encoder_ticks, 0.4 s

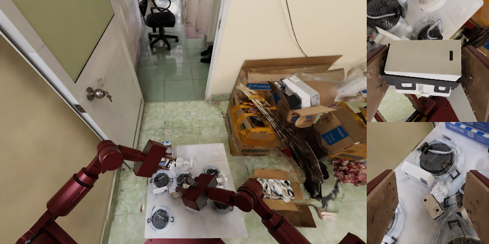R joints 135 -82 -132 -81 45 50 -10, 426 7 164, 31 68 -67, 72 -63 -30, 41. L joints 37 93 -51 -79 -45 73 -86, 511 70 210, 9 -66 -74, 71 -48 52, 42. Base. Camera 275 1 874, 57 0 -82, 0 -100 0
3582,1112,542,1125,2557,2621,1931,41,2472,3103,1467,1147,1536,2873,1065,42,0,0,2048

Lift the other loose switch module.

3740,1045,381,1304,2615,2699,1704,40,2499,3093,1671,1066,1889,2903,1016,28,0,0,2048
